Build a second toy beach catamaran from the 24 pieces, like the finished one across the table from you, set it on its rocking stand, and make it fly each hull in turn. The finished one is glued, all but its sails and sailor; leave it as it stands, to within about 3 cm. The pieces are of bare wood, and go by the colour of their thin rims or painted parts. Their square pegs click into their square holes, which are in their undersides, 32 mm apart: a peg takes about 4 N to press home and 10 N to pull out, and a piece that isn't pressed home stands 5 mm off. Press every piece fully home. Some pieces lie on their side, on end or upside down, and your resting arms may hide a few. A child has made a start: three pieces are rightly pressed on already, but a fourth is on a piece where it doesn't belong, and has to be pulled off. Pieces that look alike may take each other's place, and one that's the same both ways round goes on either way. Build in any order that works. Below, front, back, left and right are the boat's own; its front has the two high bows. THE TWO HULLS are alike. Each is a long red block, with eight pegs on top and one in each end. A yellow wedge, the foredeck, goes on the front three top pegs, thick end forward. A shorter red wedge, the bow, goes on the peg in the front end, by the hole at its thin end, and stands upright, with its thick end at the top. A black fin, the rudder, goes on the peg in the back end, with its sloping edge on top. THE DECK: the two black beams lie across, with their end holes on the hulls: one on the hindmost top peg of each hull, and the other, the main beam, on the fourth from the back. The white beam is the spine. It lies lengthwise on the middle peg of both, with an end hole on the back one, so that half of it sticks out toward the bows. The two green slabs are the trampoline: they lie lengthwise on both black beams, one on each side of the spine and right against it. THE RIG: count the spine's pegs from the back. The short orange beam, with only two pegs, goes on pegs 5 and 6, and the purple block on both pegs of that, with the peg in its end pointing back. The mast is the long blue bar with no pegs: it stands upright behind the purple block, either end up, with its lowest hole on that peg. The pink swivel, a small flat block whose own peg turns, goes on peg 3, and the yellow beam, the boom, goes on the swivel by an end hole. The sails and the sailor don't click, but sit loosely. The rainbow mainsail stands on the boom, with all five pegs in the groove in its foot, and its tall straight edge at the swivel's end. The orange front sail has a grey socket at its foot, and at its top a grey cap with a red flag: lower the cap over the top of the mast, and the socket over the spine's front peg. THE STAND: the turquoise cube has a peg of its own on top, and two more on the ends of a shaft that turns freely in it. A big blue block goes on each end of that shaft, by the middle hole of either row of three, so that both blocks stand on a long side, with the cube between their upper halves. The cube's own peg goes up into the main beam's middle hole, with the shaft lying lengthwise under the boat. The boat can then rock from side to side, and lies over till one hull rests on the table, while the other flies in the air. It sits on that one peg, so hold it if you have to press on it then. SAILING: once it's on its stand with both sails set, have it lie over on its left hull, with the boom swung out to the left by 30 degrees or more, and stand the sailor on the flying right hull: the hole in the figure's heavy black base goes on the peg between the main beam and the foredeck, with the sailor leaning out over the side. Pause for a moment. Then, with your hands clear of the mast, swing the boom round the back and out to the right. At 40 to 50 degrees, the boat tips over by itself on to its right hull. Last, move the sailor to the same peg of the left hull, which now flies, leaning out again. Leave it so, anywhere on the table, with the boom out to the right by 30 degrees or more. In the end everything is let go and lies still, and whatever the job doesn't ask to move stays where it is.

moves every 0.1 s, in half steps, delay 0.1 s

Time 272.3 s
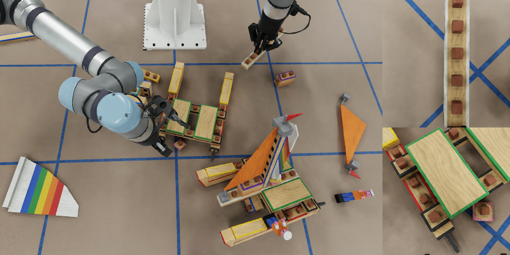C566 R479686320519597517569499428082 L565679408500600500576500435013

R490502492 L342454326500460500490
R494500494 L340464326500460500490
R494500496 L340472326500460500490
R496498496 L338482326500460500490
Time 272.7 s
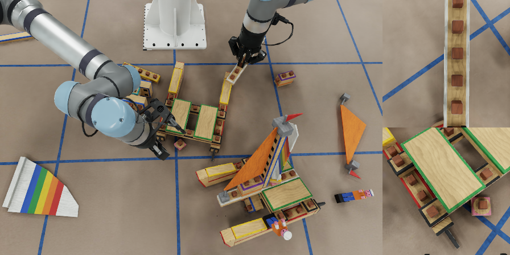C566 R478686319519597517568499427082 L546674387500600500586500449013

L338490326500460500490
L342496328500460500490
L346500332500462500490
L361502349500466500490
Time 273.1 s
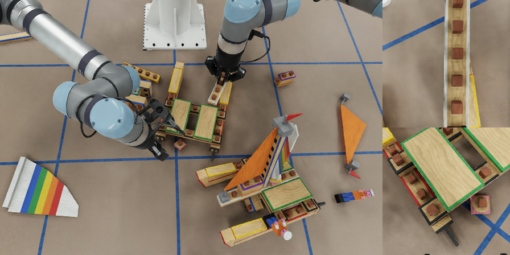C566 R478686319519597517568499426082 L527674367500600501593500464013

L375504364500468500490
L399512391500476500490
L422522414500480500490
L449530443500488500490
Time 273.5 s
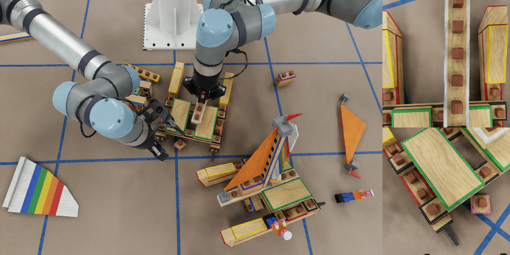C566 R478686319519597517568500426082 L513676352501600501597500475014

L470534464500492500490
L485526479
L493516490
L496508494
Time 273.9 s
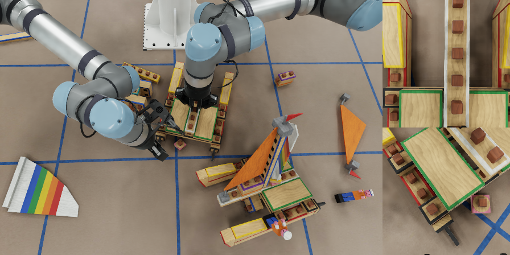C566 R478686319519597517568500426082 L509679348501600501598500479014

L498504498
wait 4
L498502500
L498506500
L498508500
L500510500
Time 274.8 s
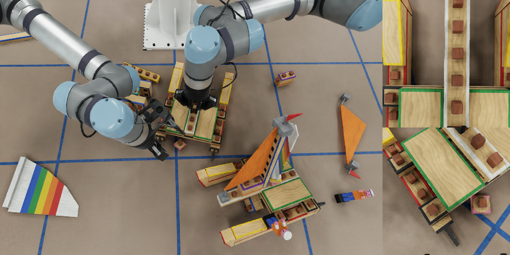C566 R478686319519597517568500426082 L509680347500600501598500479014

L500508500
L502508500
L502506500
L504506500
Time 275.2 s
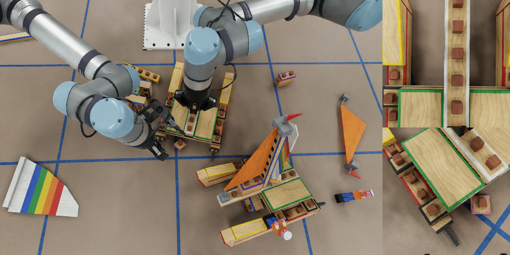C566 R478686319519597517568499426082 L509681347500600501598500479014

L502506500
L502506500
L502508500
L502508500
L502506502
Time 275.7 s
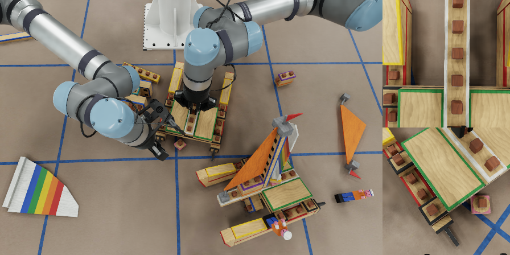C566 R478686319519597517568499426082 L509682347500600501598500479014

L504506502
L504506502
L504506502
L506506502
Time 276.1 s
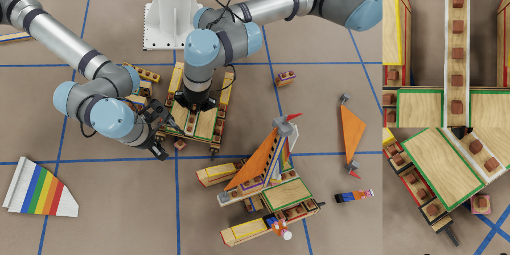C566 R478686319519597517568499426082 L509683347500600501598500479014

L506506502
L504508502
L502508500
L500510500
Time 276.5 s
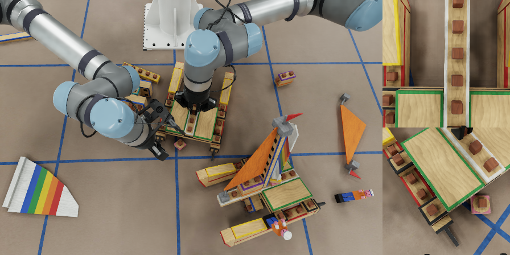C566 R478686319519597517568499426082 L509683347500600501598500479014

L500510500
L500510500
L500510500
L500510500
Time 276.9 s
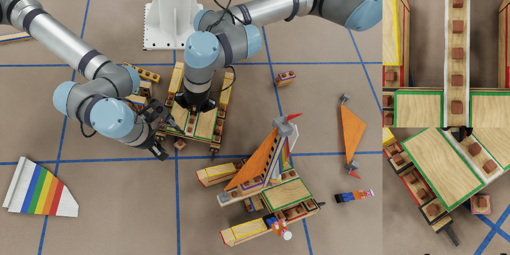C566 R478686319519597517568499426082 L509684347500600501598500479014

L500508500
L500508500
L500508500
L500506500
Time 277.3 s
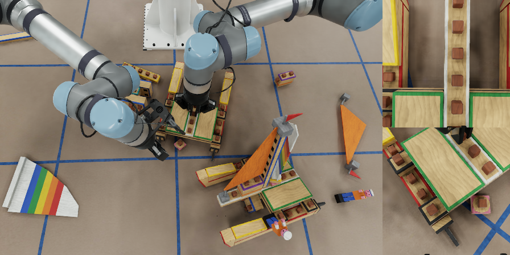C566 R478686319519597517568499426082 L509685347501600501598500479014

L500500500
hold
L500498500
L502496500
L502494500
L504494500
L504492500
L504492500
L502492500
L502494500
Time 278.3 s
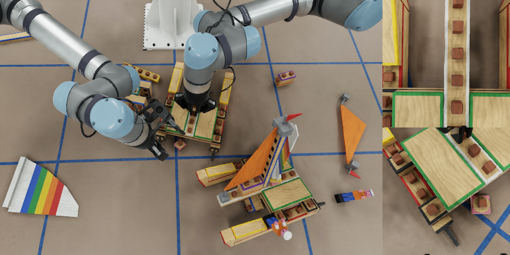C566 R478686319519597517568499426082 L509685348501600501598499479014

L502494498
L502494498
L502496498
hold
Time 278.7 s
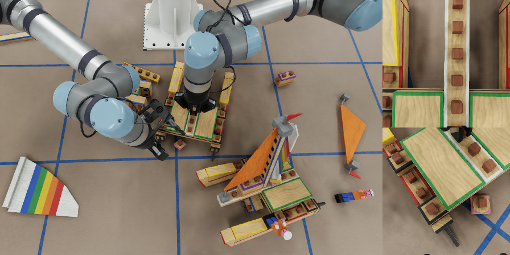C566 R478686319519597517568500426082 L509684348501600501598500479014

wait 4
L502498500502500500490
L502494498506500502490
L502496498
L502498498
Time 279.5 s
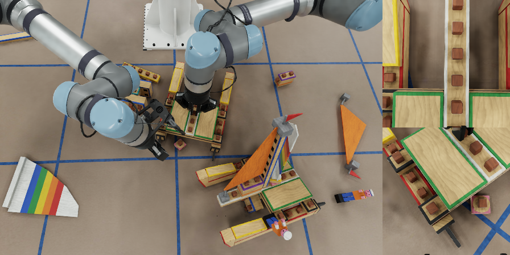C566 R478686319519597517568500426082 L510684347500600502598500479013

L500504498
L498506498
L498506500
L498508500
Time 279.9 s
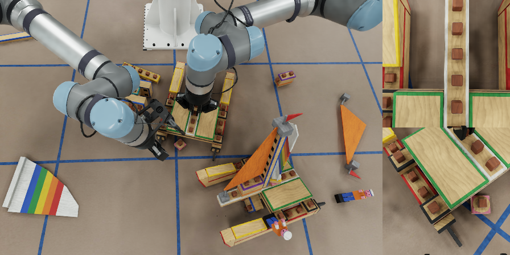C566 R478686319519597517568500426082 L510684347500600503598501479013

L498508500
L498508500
L498508500
L498506502
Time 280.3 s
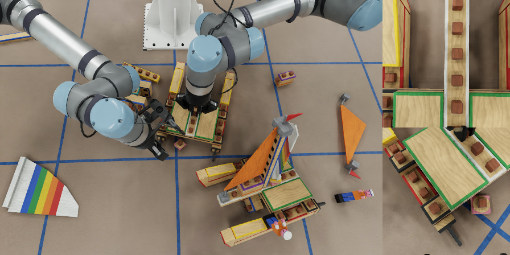C566 R478686319519597517568500426082 L510685347499600503598501479013

L498504502
L498504502
L498504502
L498504502
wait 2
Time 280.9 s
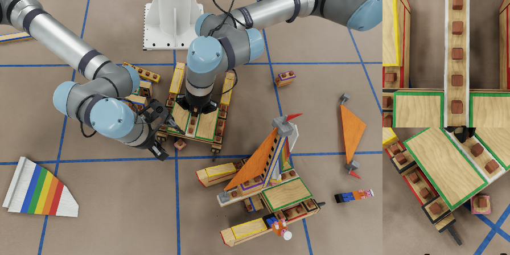C566 R478686319519597517568500426082 L510685347499600503598501479013

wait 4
L502500510
L505500520
L506500532
L510500543
L512500541
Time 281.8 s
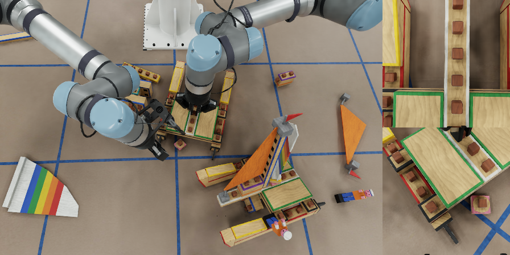C566 R478686319519597517568500426082 L510685349499600503598501479014

L512500537
L509500526
L507500516
L506500510
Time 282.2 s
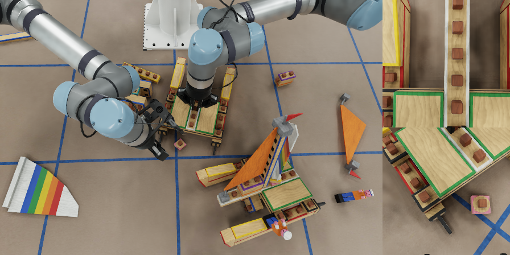C566 R478686319519597517568500426082 L510685353499600503598501479014

L506500506
L504500504
L504500502
hold
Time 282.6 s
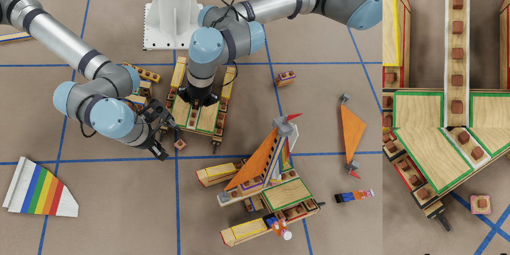C566 R478686319519597517568500426082 L511685354499600503598501479014

hold
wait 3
R500500500500500500461 L500500498500500500540
R500500500500500500461 L500500498500500500540
R500500500500500500461 L500500498500500500540
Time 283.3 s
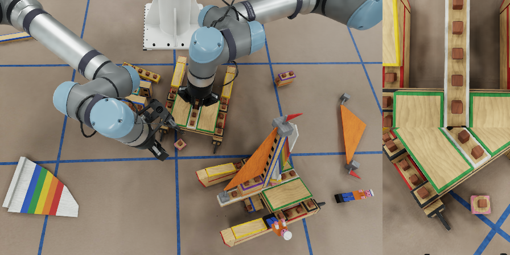C566 R478686319519597517568500426081 L511685354499600503598501479013

L500500500500500500540
R500500500500500500476 L500482498500500500530
R500500500500500500490 L500466498500500500516
R514500503496500504500 L506442498498506498500
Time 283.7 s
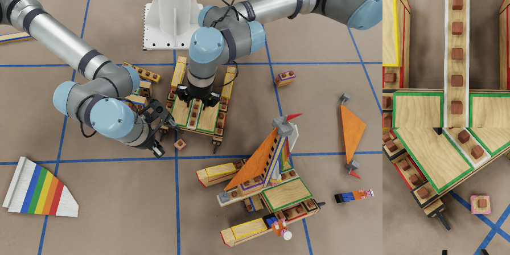C566 R478686319519597517568500426042 L511685354500600504598501479054

R528500505492500510500 L510422500498512498500
R558498511483500517500 L522428503496522498500
R587494518477500525500 L534440508494532496500
R595494521475500527500 L546460510492542494500
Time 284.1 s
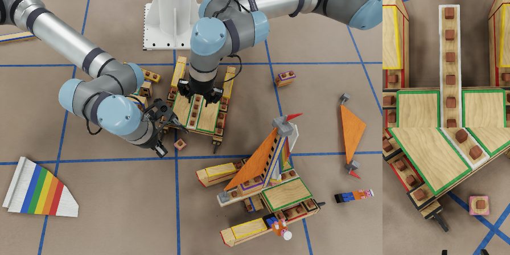C566 R482686319514598513568500426043 L513677354501600503596500473054

R597492521473500529500 L557476515492550492500
R581492518477500523500 L579486524489570487500
R565494515483500519500 L599490533487590485500
R543496512489500513500 L616492546483610481500
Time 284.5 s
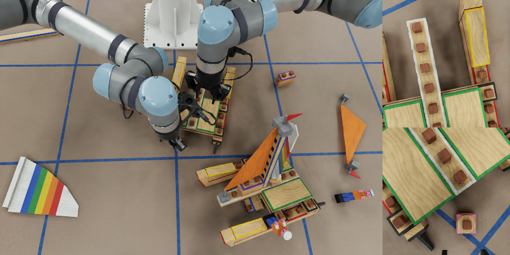C566 R493686321503600502567499426043 L523674357506600497584493447054

R528498509494500508500 L630492552479626479500
R516498507 L631490561475636477500
R510500504 L631488567473642477500
R506500502 L625486568471644477500
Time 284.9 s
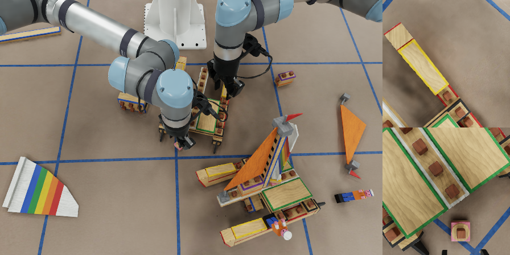C566 R495685322500600500567499426043 L537674363509598485550482415054

R506500502 L621484570469646476500
R504500502 L617484570469646476500
L613484568469646476500
L613486564471646477500
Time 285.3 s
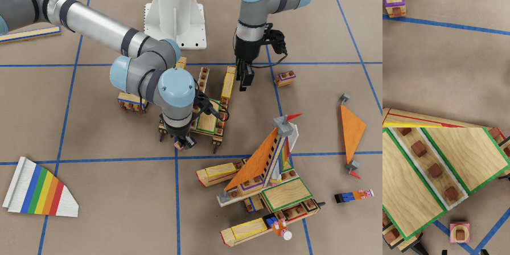C566 R496685322500600499567499426043 L552673371504595469490469405054

L613488562471646477500
L615492558471646475500
L615494556471646475500
L618498552471646475500
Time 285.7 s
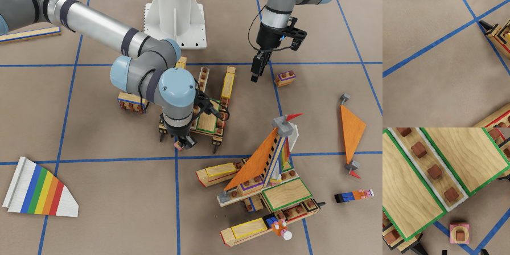C566 R496685322500600499568499426043 L566672378491591459435463433054

L618502550471646475500
L622510548471646475500
L622514548471646475500
L620518548469646476500
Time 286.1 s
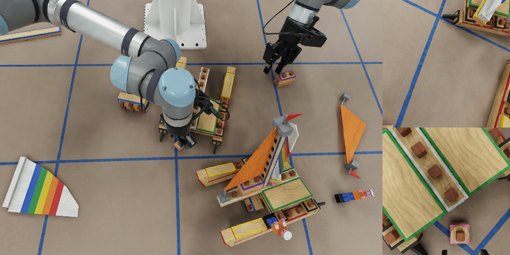C566 R496685322500600499568499426043 L581674384473588460405469496054

L620522548467646476500
L614528550467644478500
L612532550465644478500
L600536549467634480500
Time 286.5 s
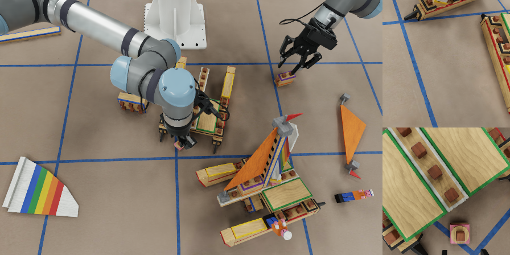C566 R496685322500600499568499426043 L593676389461586468415479548054

L590538546469624482500
L574536540473606485500
L560532535475590487500
L543526526480570491500
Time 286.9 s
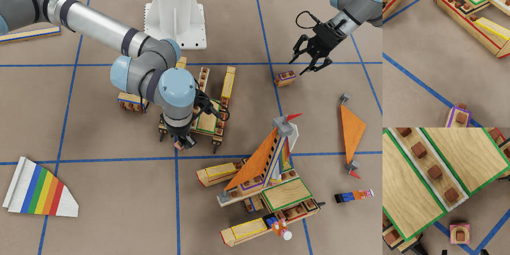C566 R496685322500600499568499426043 L604681395454586479448493585054

L529520519484552493500
L517512513490534496500
L510506506494520498500
L504502502498510500500
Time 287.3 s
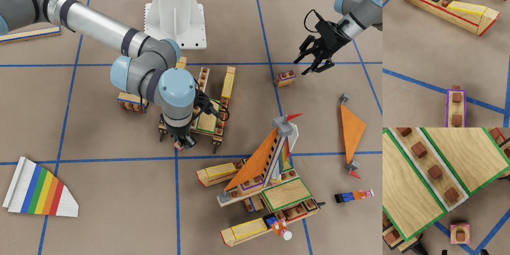C566 R496685322500600499568499426043 L608684397453587484467500594054

hold
hold
hold
hold
